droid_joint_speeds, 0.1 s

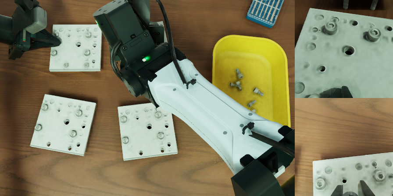R joints 37 121 89 -16 23 24, 484 16 109, 70 6 -71, 7 -100 -2, 12. L joints 9 150 125 -74 55 98, 484 205 48, 6 -81 -59, -99 -11 5, 0. Camera 142 4 712, 30 -2 -95, 0 -100 2

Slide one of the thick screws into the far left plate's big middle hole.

[0.09, 0.14, -0.08, 0.71, -0.29, -0.46, 0.95, 0.00, 0.00, 0.00, 0.00, 0.00, 0.00, 1.00]
